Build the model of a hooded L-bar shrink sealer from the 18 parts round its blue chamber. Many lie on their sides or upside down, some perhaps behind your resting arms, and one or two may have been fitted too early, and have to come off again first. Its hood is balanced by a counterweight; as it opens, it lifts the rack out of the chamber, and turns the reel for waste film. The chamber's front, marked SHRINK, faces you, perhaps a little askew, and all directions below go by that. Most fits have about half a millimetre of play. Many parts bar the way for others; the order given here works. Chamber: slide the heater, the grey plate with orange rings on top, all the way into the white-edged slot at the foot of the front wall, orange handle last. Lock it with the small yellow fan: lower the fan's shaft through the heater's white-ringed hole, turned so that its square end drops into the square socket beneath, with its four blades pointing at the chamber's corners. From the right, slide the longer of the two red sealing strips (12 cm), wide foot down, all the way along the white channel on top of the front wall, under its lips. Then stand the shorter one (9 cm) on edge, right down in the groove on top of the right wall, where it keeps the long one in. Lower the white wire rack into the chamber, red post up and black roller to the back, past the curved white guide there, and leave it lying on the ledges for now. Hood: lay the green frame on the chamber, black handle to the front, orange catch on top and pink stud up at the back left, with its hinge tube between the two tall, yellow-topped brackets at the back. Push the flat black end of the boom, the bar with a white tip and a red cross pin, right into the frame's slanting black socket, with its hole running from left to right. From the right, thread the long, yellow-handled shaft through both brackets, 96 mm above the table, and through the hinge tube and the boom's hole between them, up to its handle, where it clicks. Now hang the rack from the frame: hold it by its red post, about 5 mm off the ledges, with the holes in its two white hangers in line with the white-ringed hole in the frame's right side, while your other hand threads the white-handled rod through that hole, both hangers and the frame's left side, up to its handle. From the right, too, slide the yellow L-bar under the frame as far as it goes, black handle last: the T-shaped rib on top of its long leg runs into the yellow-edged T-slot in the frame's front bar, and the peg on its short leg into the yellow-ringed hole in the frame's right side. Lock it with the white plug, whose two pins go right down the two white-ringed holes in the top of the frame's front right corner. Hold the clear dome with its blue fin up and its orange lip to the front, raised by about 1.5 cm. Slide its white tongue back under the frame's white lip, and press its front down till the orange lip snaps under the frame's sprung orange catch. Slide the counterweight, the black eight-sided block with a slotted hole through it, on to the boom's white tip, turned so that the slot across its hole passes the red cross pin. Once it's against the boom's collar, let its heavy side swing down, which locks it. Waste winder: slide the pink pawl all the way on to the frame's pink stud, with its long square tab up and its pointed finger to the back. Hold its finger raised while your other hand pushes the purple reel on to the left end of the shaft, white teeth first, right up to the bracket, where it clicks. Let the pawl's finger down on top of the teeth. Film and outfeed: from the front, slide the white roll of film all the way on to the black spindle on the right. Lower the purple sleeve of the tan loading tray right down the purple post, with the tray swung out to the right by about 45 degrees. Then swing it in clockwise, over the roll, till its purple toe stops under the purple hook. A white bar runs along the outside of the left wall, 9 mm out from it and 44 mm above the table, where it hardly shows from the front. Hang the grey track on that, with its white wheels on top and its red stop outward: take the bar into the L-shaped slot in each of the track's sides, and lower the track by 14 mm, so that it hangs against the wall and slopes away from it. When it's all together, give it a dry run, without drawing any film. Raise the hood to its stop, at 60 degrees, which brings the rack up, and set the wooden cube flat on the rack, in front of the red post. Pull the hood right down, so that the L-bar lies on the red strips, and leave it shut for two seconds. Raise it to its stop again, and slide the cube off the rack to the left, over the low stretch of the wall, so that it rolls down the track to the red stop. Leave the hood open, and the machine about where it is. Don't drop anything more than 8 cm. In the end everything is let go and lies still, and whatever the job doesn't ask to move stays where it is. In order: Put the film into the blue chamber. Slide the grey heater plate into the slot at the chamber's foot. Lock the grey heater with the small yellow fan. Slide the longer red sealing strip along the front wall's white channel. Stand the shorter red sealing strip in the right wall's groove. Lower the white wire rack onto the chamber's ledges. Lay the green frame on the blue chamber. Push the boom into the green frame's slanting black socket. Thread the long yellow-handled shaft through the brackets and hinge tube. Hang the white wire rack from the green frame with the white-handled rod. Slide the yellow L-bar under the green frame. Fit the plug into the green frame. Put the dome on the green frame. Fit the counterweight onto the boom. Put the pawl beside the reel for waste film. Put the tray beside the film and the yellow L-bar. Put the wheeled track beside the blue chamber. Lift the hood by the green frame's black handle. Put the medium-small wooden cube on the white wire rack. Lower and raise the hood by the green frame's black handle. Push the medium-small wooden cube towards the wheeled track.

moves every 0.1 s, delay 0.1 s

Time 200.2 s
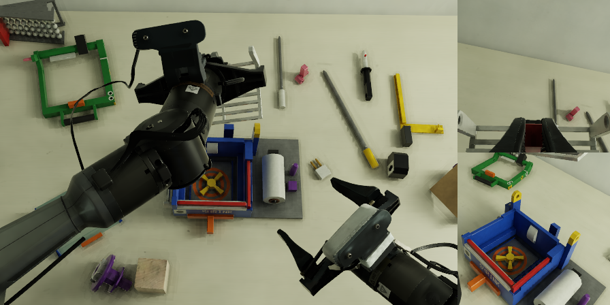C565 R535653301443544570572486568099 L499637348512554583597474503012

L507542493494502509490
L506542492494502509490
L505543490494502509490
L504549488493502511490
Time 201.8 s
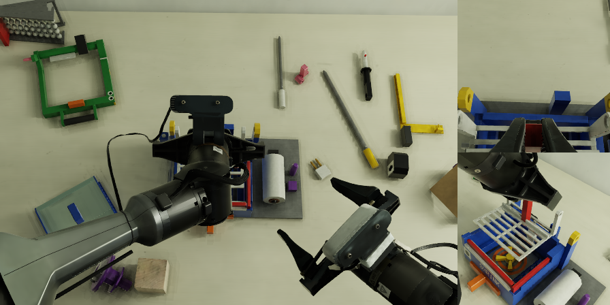C565 R535653301443544570572486568099 L499672339499570571600499502012

L503518497499502502490
L503516497500502502490
L503513498500502502490
L504510498500502502490
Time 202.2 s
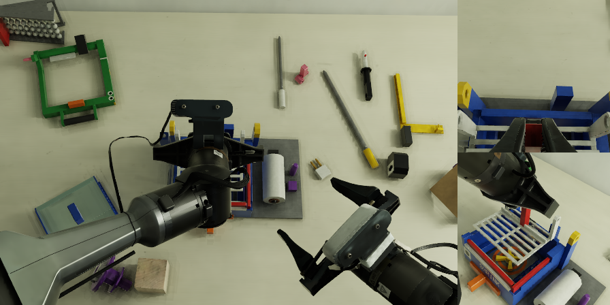C565 R535653301443544570572486568099 L499674339499570571600500502012

L503509498
L503508498
L503508498
L503507498
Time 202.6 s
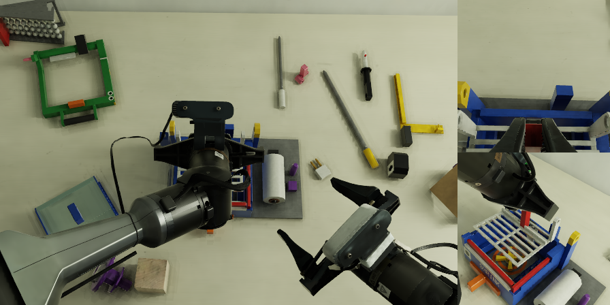C565 R535653301443544570572486568099 L499675339499570571600501501012

L502505498
L501502499
hold
hold
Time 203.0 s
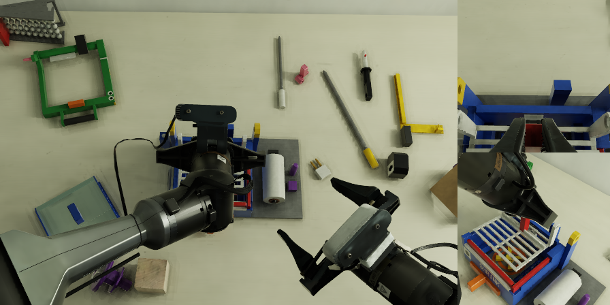C565 R535653301443544570572486568099 L500676338499571571600501500012

hold
L499502500500500500504
L499504500
L500506500
L500508500
L500507500
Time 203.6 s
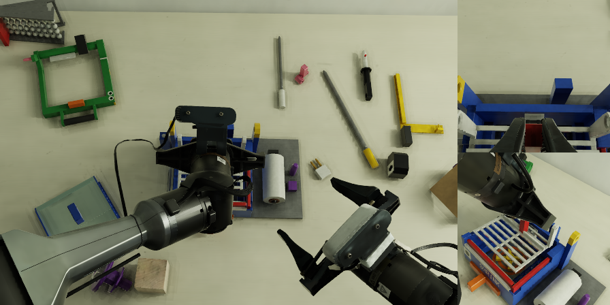C565 R535653301443544570572486568099 L500678338499571571600502500012

L500508500
L499507501
L499507502
L499508502
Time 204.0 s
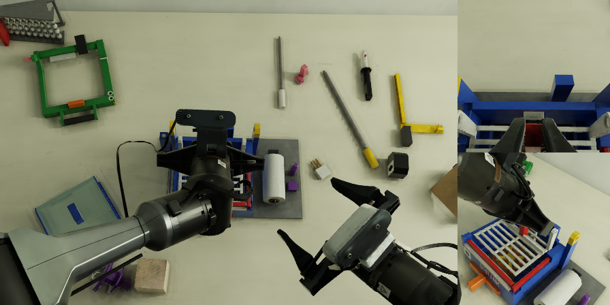C565 R535653301443544570572486568099 L500681338500571571600501499012

L499508502
L499507501
L499507501
L500507501
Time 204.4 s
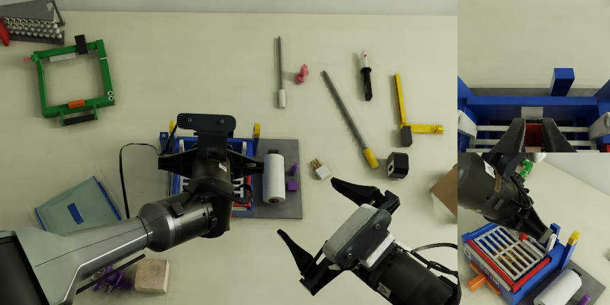C565 R535653301443544570572486568099 L500683338500571570600501499012

L500506501
L499506501
L499507502
L499506502
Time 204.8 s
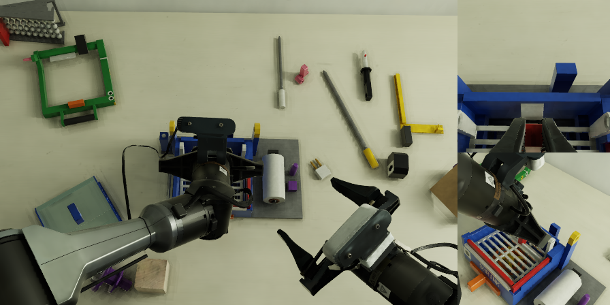C565 R535653301443544570572486568099 L500686338500571571600501499012

L498507503
L498507503
L498507503
L499507503
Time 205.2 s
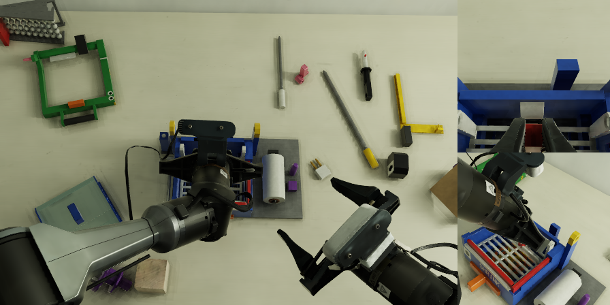C565 R535653301443544570572486568099 L500688338500570571600501499012

L499507502
L499505502
L499503502
L499502502
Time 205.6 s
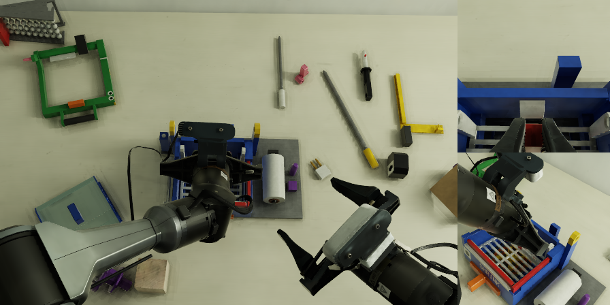C565 R535653301443544570572486568099 L500689339500570571600501499012

L499502502
L499502501
L499502501
L499502501
L499502501
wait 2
L499501500499499501515
L499501500499499501515
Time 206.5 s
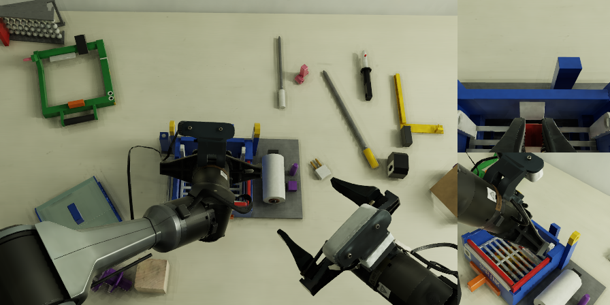C565 R535653301443544570572486568099 L500690339500570571600501499017

L500499500500499500509
L500496500
L500496500
L500496500
L499497500
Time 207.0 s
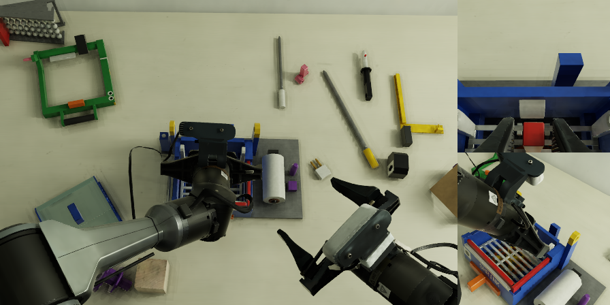C565 R535653301443544570572486568099 L500691339500571571600502499026

L499498500
L499498500
L499498500
hold
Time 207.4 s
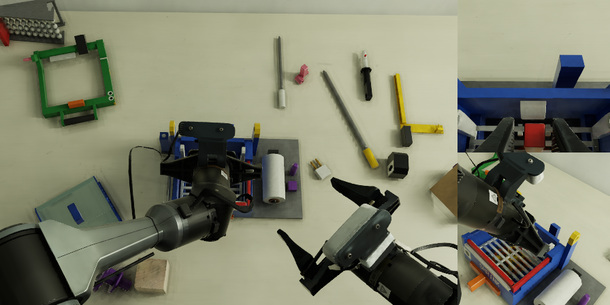C565 R535653301443544570572486568099 L500690339499571571600501500026

hold
hold
hold
L501495495
L501491490
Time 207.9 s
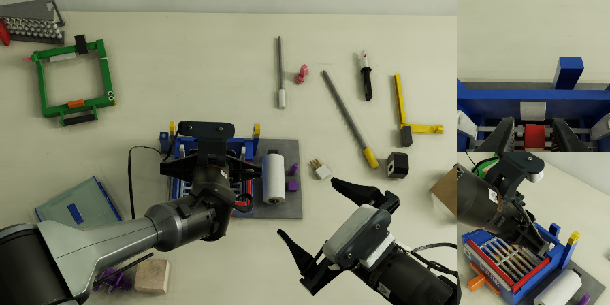C565 R535653301443544570572486568099 L500689339499570571600501500026

L499481485
L498475481501501500500
L491477498501500499500
L485482516502498499500
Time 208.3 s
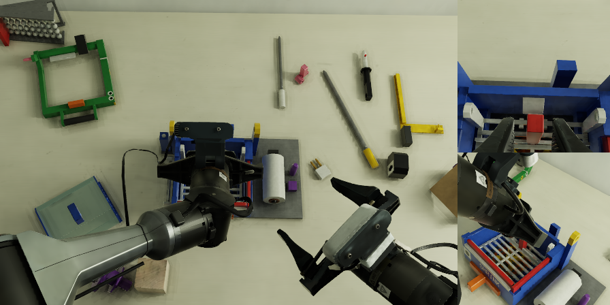C565 R535653301443544570572486568099 L500681335500569572600498501026

L483487526502497499500
L481490533503497498500
L481491535503498497500
L480492537503498497500
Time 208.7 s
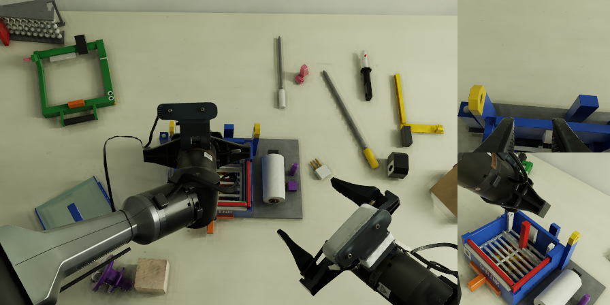C565 R535653301443544570572486568099 L492678345496568573600497508026

L486493529503500498500
L485496529503500499500
L482501531502500500500
L477503536502499501500
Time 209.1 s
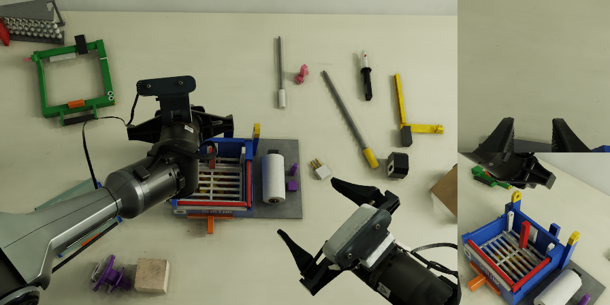C565 R535653301443544570572486568099 L485676354495566575599493512026

L483503528
L481507526501500502505
L479510527501500502505
L474512531500499502500
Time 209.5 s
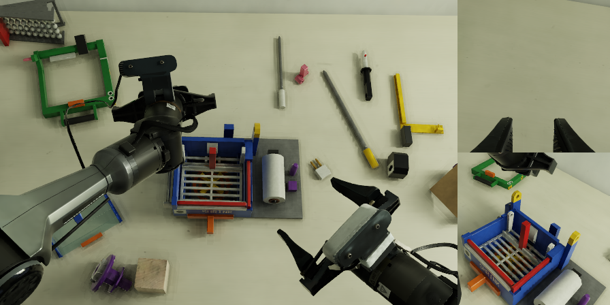C565 R535653301443544570572486568099 L477677363492566575598493516030

L479510525
L479513523500500502500
L477516523499500502500
L473520526499499502500
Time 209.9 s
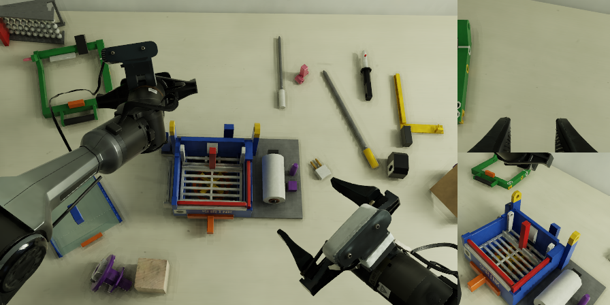C565 R535653301443544570572486568099 L469681371489566574598495520030

L478516521
L478518519498500502505
L476520518498500503505
L473523519497500503500
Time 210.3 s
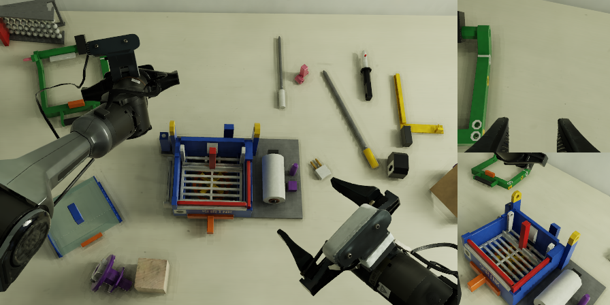C565 R535653301443544570572486568099 L460686377485567572597497523035

L478520516498500502500
L481518513498501502500
L485516511
L486515510498502501500
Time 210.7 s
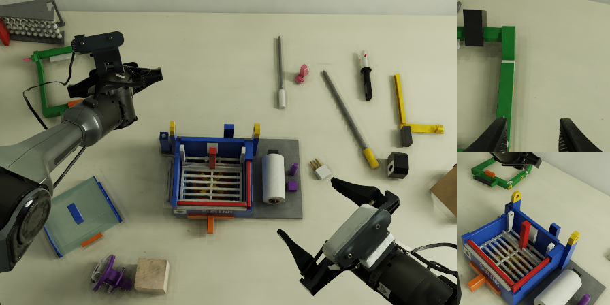C565 R535653301443544570572486568099 L451693381482569570596499526035

L488513509
L490511507498502501500
L493510506
L495509505
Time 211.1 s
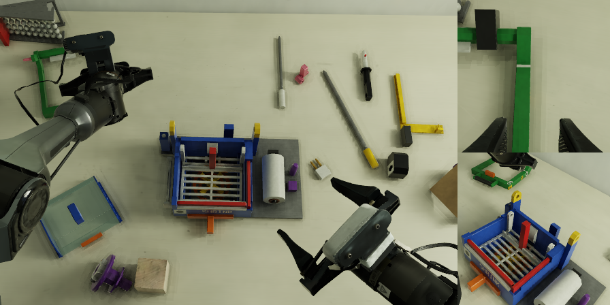C565 R535653301443544570572486568099 L447695383481570569596501526035

L495509505499501500500
L495509505
L495509505
L496507504
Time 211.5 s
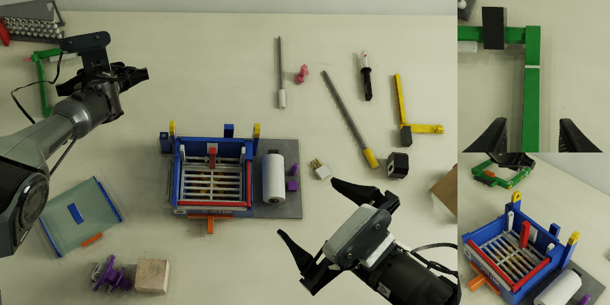C565 R535653301443544570572486568099 L445697383480571568596501527035

L499505504
L501504503
L502504502
L502503502
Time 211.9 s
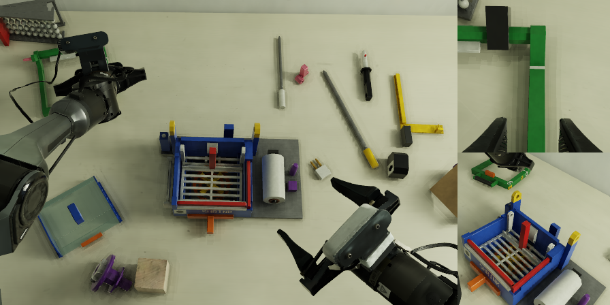C565 R535653301443544570572486568099 L444698384480570568596501527035

L502503502
L501503502
L500502501
hold
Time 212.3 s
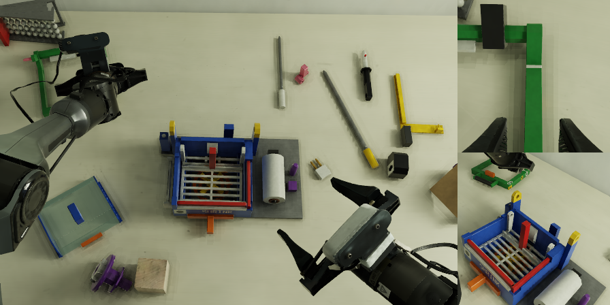C565 R535653301443544570572486568099 L445699384481571568597501526035

hold
hold
L499505505
L497511511500499500500
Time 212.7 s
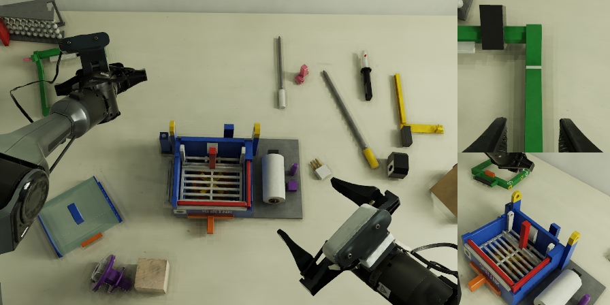C565 R535653301443544570572486568099 L445699385481570568597501525035

L495518517
L494522521
L494520519
L496516516
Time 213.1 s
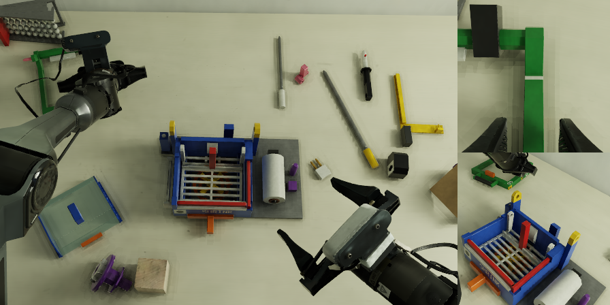C565 R535653301443544570572486568099 L443706391481571568596501526035

L497511512
L498509510
L499505506500500500487
L500503503499500500487
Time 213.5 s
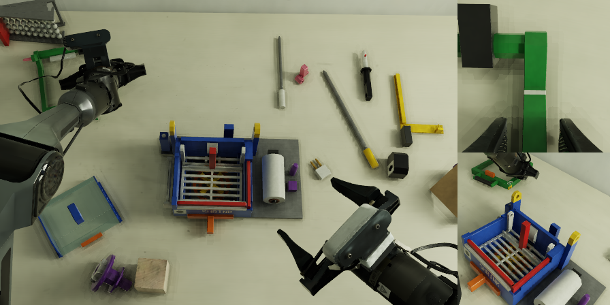C565 R535653301443544570572486568099 L442709394481570568597501526026

L500500501499500500493
hold
hold
hold
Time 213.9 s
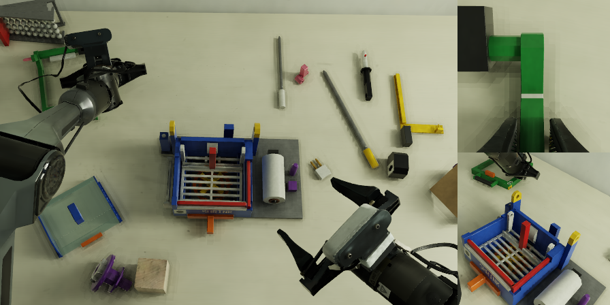C565 R535653301443544570572486568099 L443709395481571568597502525023

L499500499500499500489
L500500500500499500489
L500500500500499500495
hold
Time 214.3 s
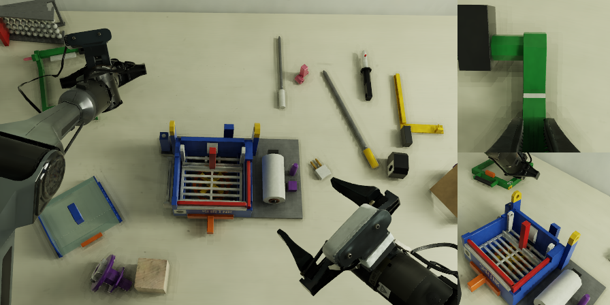C565 R535653301443544570572486568099 L442709395481571568597501526015

hold
hold
L501500500500500500485
L500500500500500500485
L500500499500500500486
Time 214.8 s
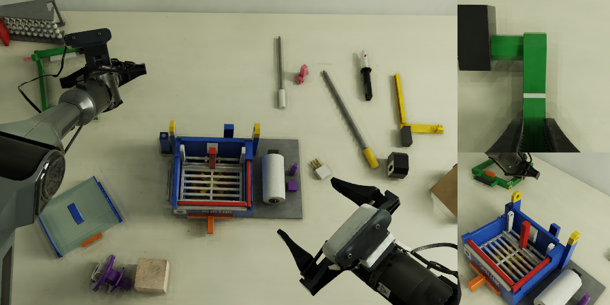C565 R535653301443544570572486568099 L442709395481571568597501526015

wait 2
L500491499
L500481499
L500469499
L500457501
L500463503
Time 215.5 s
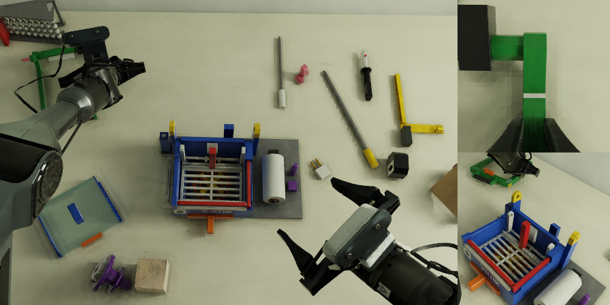C565 R535653301443544570572486568099 L442703394480572566596501528015

L501474503503502501490
L501486503
L501491502
L501491502
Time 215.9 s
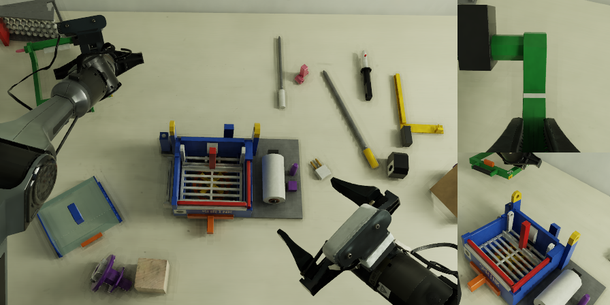C565 R535653301443544570572486568099 L442700394480572566596501528015

L500491502
L500492502
L500494501
L500497501
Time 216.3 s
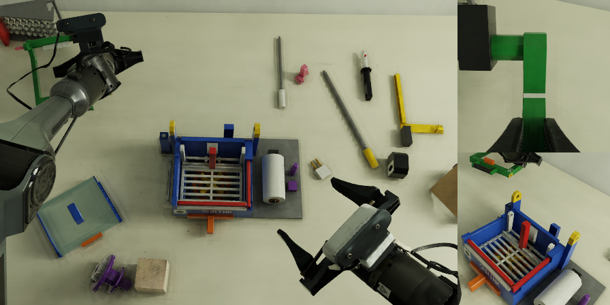C565 R535653301443544570572486568099 L442698394480571568596501527015

hold
hold
hold
hold
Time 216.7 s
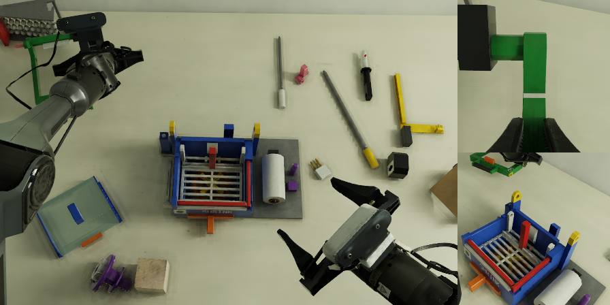C565 R535653301443544570572486568099 L442698394481571568596501526015

hold
R514492497500506504500 L509495499
R527485495499512509500 L519489497501501499490
R527488496498512508500 L519488497
R527492495498512507500 L528482495503501498490
